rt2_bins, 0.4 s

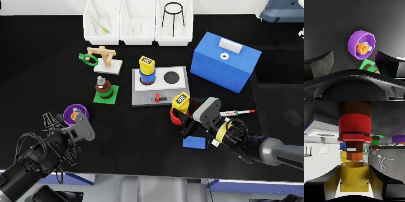R 296 -56 116, 66 70 -26, -73 68 -1, 52. L 205 306 98, 56 22 -80, 69 42 60, 78. Camera -9 4 697, 48 6 -87, 4 -100 -4

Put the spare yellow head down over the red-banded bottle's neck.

0 126 128 113 128 129 132 222 128 128 128 128 128 128 20
